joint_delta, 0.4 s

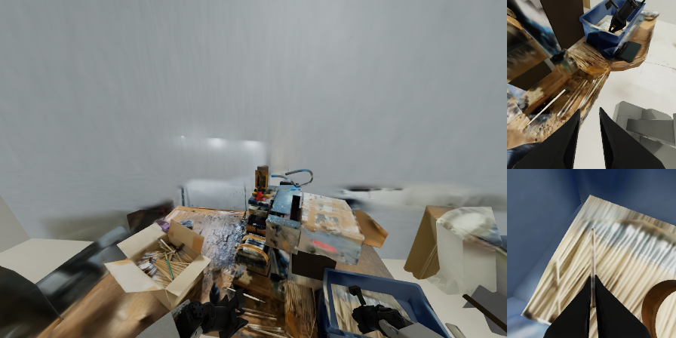R joints 1 -50 24 88 -52 -40 -5, 525 -400 45, 48 10 -87, 19 -98 -1, 5. L joints 8 51 -40 -112 24 27 29, 454 95 195, 30 -71 -64, -93 -37 -1, 30. Torso joints -54. Base. Camera 145 58 885, 94 0 -33, 0 -100 0

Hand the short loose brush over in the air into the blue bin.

R498499500500499501499518 L500500500500500500500501 B500500500
